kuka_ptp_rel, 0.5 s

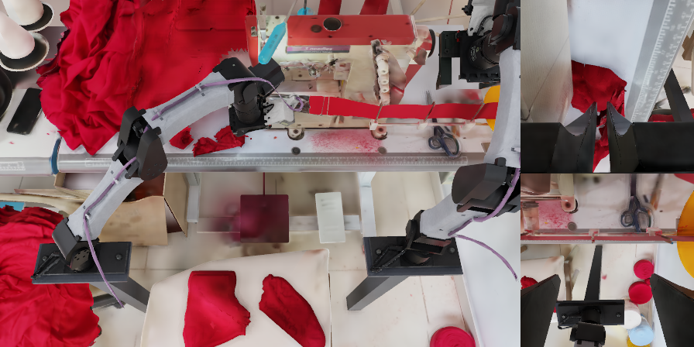R joints -12 86 110 -86 -4 -10, 280 -452 299, 47 -2 -88, -1 -100 2, 87. L joints -53 147 144 -78 0 34, 317 17 58, 8 -12 -99, -100 -6 -8, 9. Camera -265 -28 1018, 43 0 -90, -2 -100 -1

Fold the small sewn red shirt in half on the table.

L: PTP_REL {A1 -0.82, A2 -7.48, A3 -14.92, A4 8.53, A5 0.35, A6 0.51}
L: GRIP(0.0)
